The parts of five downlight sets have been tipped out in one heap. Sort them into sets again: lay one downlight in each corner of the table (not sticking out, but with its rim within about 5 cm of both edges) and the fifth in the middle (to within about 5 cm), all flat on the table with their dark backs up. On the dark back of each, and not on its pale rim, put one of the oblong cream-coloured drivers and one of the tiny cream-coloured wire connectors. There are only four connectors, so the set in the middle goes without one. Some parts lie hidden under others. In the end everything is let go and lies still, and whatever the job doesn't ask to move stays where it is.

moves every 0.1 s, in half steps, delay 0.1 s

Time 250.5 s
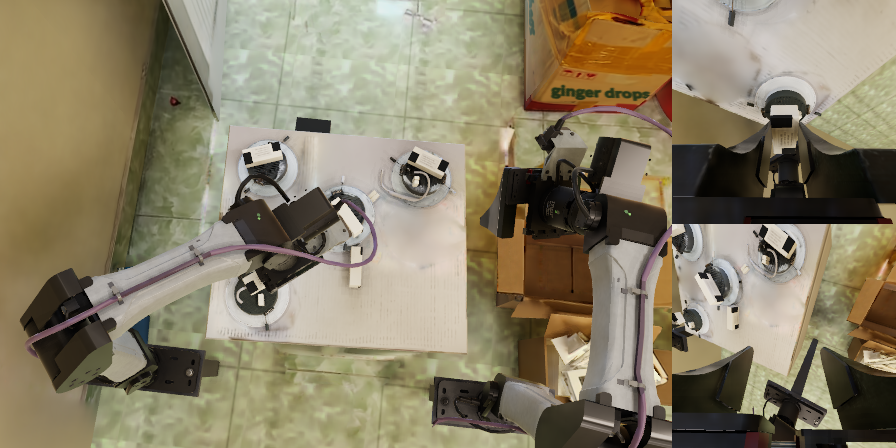C575 R566713310462582543593535515084 L472736290509599506556500417030

L465486516518438491490
L465488516518438491490
L467492516518436491490
L469494518518436493490
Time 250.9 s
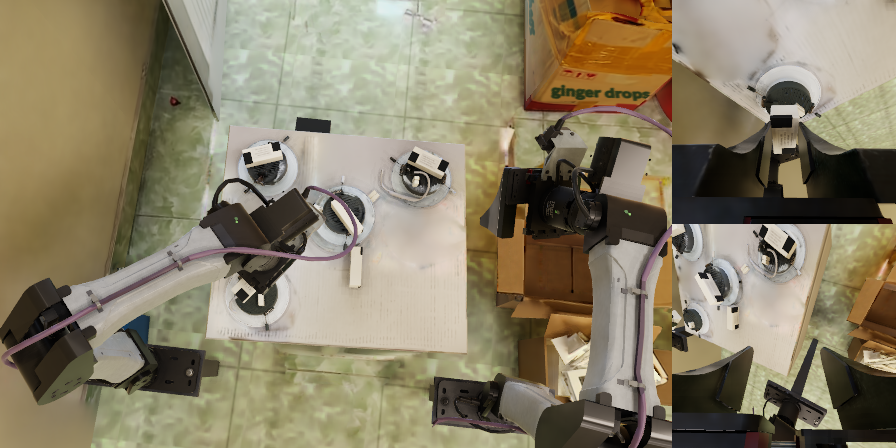C575 R566713310462582543593535515084 L466738289507599509576501435030

L475504517518444493490
L483508519518454493490
L491504520518466493490
L499500522516478493490
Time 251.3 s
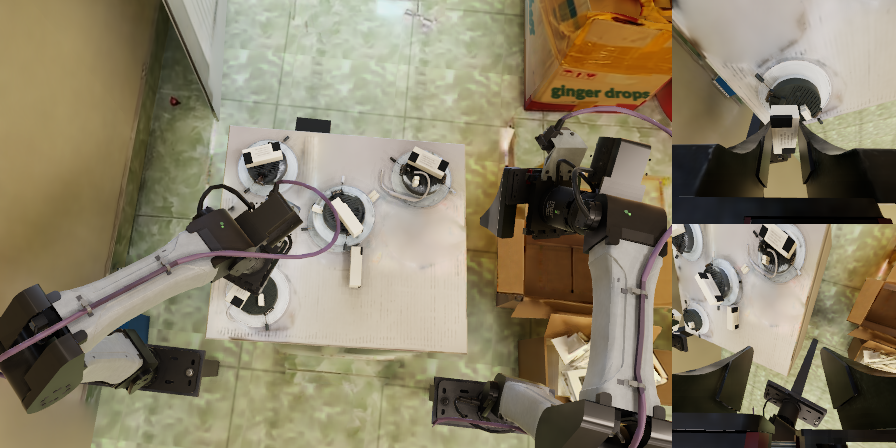C575 R566713310462582543593535515084 L461742288503599511588502453030

L505498522516486493490
L503500520514492495490
L501502516512494495490
L503500516510494496490
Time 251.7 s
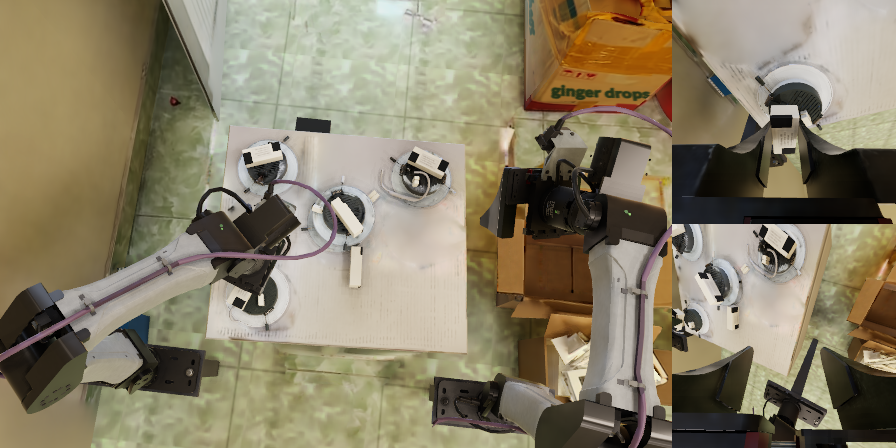C575 R566713310462582543593535515084 L462744288504599512589501455030

L503502514508496498490
L505504512506498496490
L504506510
L502504508
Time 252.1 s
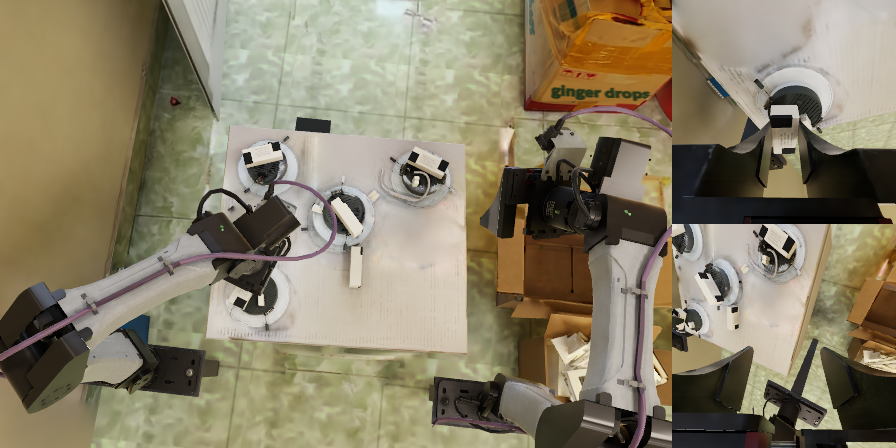C575 R566713310462582543593535515084 L462746289505599512589501455030

L502500510
L502496510506498498490
L502496510
L502494510
